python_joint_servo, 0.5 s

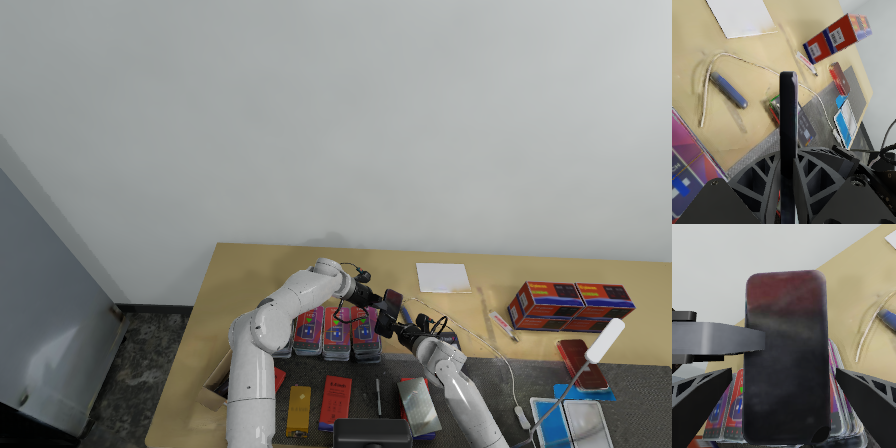R joints -88 -54 77 -119 97 32 -40, 484 -119 220, 75 43 -51, 0 -76 -64, 89. L joints -11 -83 48 -54 -146 39 -32, 530 -100 232, 0 -77 -64, -45 -57 69, 12. Camera -74 69 1292, 68 0 -74, 3 -100 2
right.servo_j([-1.528, -0.940, 1.339, -2.076, 1.690, 0.551, -0.706])
right.gripper.move(0.089)
left.servo_j([-0.185, -1.449, 0.846, -0.935, -2.551, 0.688, -0.567])
left.gripper.move(0.012)

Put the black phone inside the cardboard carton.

right.servo_j([-1.570, -0.913, 1.380, -2.097, 1.711, 0.532, -0.716])
right.gripper.move(0.090)
left.servo_j([-0.185, -1.450, 0.845, -0.935, -2.552, 0.687, -0.567])
left.gripper.move(0.000)
